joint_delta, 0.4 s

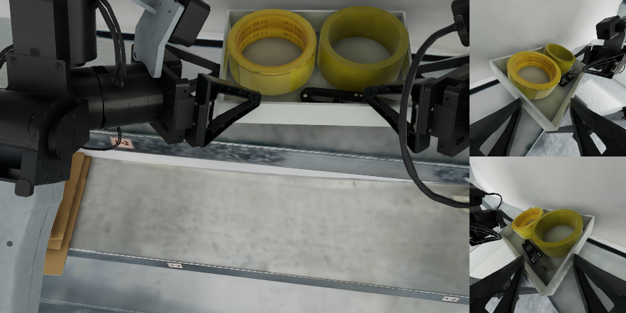R joints 2 92 126 -68 -46 -6, 350 -102 472, 56 73 -39, 67 -68 -31, 72. L joints -6 93 126 -69 47 7, 343 72 468, 48 -78 -39, -72 -61 33, 73. Camera -5 10 899, 52 9 -85, 10 -99 -5

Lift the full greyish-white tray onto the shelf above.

R527415351614457519499 L496496446537618565499
